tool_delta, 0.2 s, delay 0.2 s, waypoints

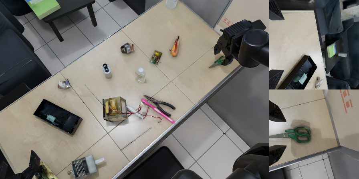R 418 839 452, 16 98 7, 40 0 -92, 54. L -442 790 4, -30 60 74, 93 0 37, 103. Camera 904, 0 95 33, 100 0 0

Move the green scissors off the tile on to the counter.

R502502522500500500501
